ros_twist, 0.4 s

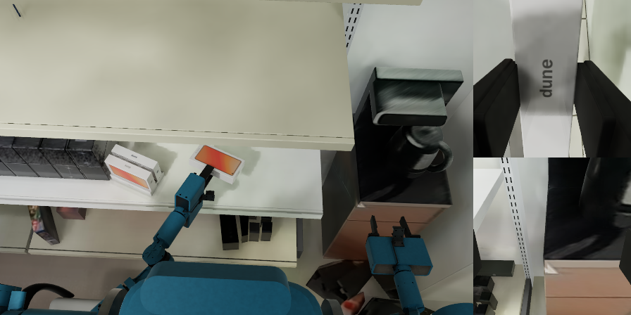R 379 -418 130, 93 1 -36, 1 -100 1, 72. L 511 86 113, 90 -38 -23, -20 11 -97, 27. Camera -48 -29 1257, 47 3 -88, 5 -100 0

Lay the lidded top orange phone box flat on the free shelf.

right_twist: {linear: {x: 0.000, y: 0.000, z: 0.000}, angular: {x: 0.00, y: 0.00, z: 0.00}}
right_gripper: {position: 0.072}
left_twist: {linear: {x: 0.021, y: -0.268, z: -0.087}, angular: {x: 0.11, y: 0.23, z: -0.04}}
left_gripper: {position: 0.000}
